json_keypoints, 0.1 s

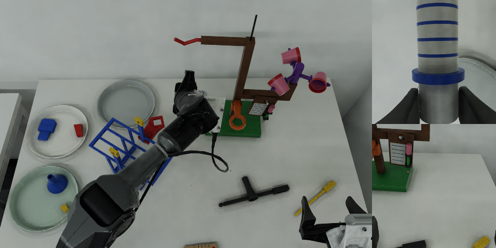R 190 -296 213, 94 -2 -34, -1 -100 3, 87. L 493 16 187, 70 19 -68, -71 14 -69, 27. Camera -12 5 912, 50 0 -87, 0 -100 0
{"right": {"points": [77.4, -293.2, 253.6, 191.0, -242.3, 211.4, 189.4, -349.4, 214.1]}, "left": {"points": [408.1, -7.0, 268.7, 475.9, 19.6, 170.4, 509.3, 12.8, 203.0]}}

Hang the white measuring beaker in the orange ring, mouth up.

{"right": {"points": [77.6, -293.3, 253.7, 191.1, -241.9, 211.4, 189.6, -350.0, 214.1]}, "left": {"points": [397.6, -23.7, 272.9, 480.5, 12.5, 192.0, 503.0, -0.9, 217.2]}}
